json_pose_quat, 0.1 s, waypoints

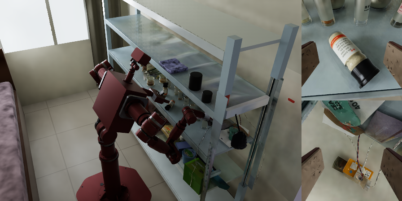R 671 -363 125, 86 -15 -49, -13 86 -49, 58. L 530 65 86, 83 -10 -54, -12 -99 0, 65. Base. Camera -417 -1362 1245, 41 72 -56, 87 -49 0
{"right": {"position": [0.671, -0.363, 0.125], "rotation": [0.468, -0.181, 0.844, -0.188], "gripper": 0.058}, "left": {"position": [0.530, 0.065, 0.086], "rotation": [0.029, 0.877, -0.053, 0.477], "gripper": 0.065}, "base": [0.000, 0.000, 0.000]}

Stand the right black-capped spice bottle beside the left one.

{"right": {"position": [0.671, -0.362, 0.125], "rotation": [0.468, -0.182, 0.844, -0.191]}, "left": {"position": [0.532, 0.067, 0.078], "rotation": [0.016, 0.884, -0.028, 0.467], "gripper": 0.064}}
